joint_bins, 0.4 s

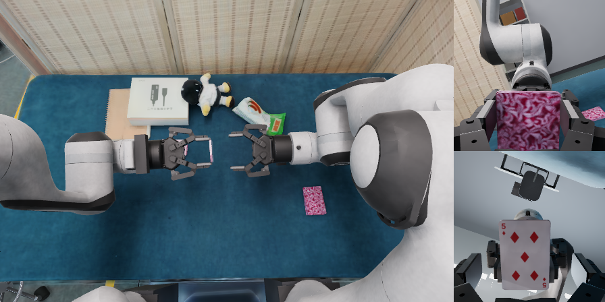R joints -8 24 -1 -141 81 87 -49, 406 -59 165, 0 100 0, -94 0 -34, 78. L joints 33 17 -31 -146 -84 97 136, 393 12 204, 1 -100 1, -94 -1 -34, 53. Camera 114 -30 875, 38 -2 -92, -6 -100 0

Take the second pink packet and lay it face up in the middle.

132 128 137 128 138 134 128 235 128 130 128 129 128 128 129 130
